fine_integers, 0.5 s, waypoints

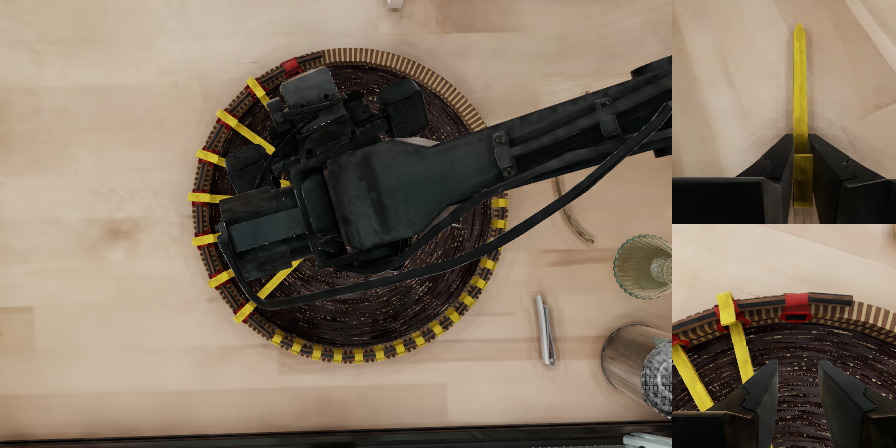R -16 13 62, 57 23 -79, 37 -93 0, 20. L 295 242 12, -26 -59 -76, -92 40 0, 7. Camera -127 -4 701, 0 -1 -100, -2 -100 1
-1634,1256,6239,-28086,-5363,-9648,2033,29457,24206,1189,13714,-21024,5059,671

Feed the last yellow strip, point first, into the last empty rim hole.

339,2098,4530,-28110,-5321,-9618,2138,27301,21782,5276,12439,-21685,4546,0
